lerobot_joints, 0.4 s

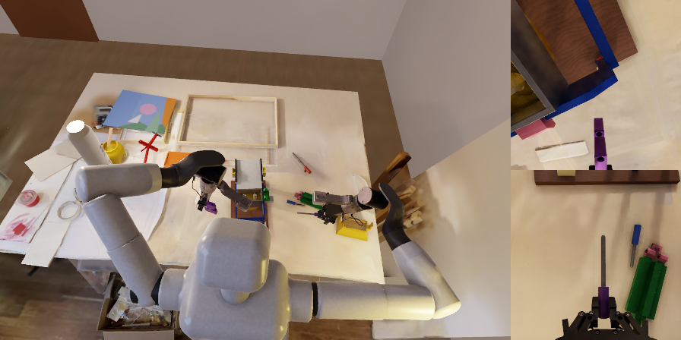R joints 55 86 -57 -109 28 15 68, 368 -286 71, 17 48 -86, 98 -3 18, 13. L joints -138 28 133 -111 -42 40 -66, 364 159 118, 9 18 -98, -94 35 -2, 14. Camera -195 -36 1152, 57 1 -82, 6 -100 3
{"right_j1.pos": 55.2, "right_j2.pos": 86.2, "right_j3.pos": -57.2, "right_j4.pos": -108.9, "right_j5.pos": 28.0, "right_j6.pos": 14.6, "right_j7.pos": 67.7, "right_grip.pos": 18, "left_j1.pos": -137.9, "left_j2.pos": 28.4, "left_j3.pos": 133.0, "left_j4.pos": -111.0, "left_j5.pos": -42.3, "left_j6.pos": 40.3, "left_j7.pos": -65.5, "left_grip.pos": 20}

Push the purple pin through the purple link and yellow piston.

{"right_j1.pos": 53.0, "right_j2.pos": 93.8, "right_j3.pos": -59.0, "right_j4.pos": -118.4, "right_j5.pos": 29.0, "right_j6.pos": 8.0, "right_j7.pos": 52.6, "right_grip.pos": 1, "left_j1.pos": -136.1, "left_j2.pos": 39.0, "left_j3.pos": 132.3, "left_j4.pos": -111.2, "left_j5.pos": -45.1, "left_j6.pos": 35.6, "left_j7.pos": -62.1, "left_grip.pos": 0}
